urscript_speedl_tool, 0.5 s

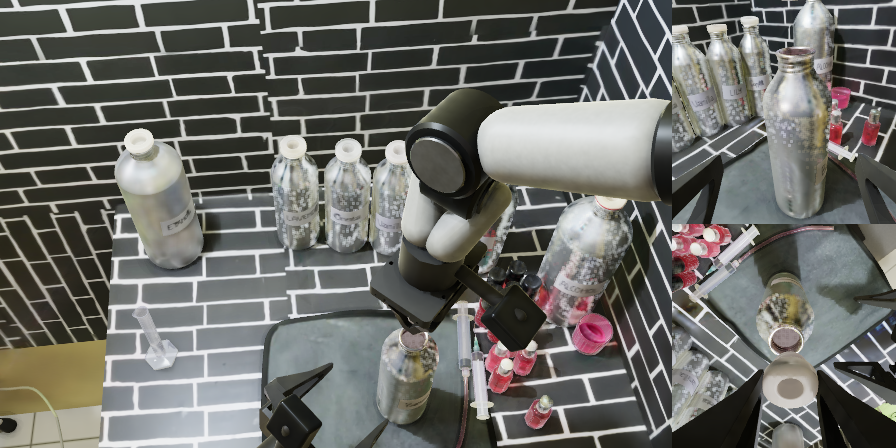R 85 643 329, 0 100 -2, -62 -2 -78, 33. L 18 756 281, 72 7 69, 69 4 -72, 84. Camera 904, 0 83 56, 100 0 0

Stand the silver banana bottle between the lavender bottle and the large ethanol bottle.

speedl(in_tool([0.004, 0.001, 0.002, 0.00, 0.00, -0.03]), a=5) # right
rq_move(198) # right
speedl(in_tool([-0.008, 0.008, 0.000, 0.00, 0.00, -0.04]), a=5) # left
rq_move(14) # left
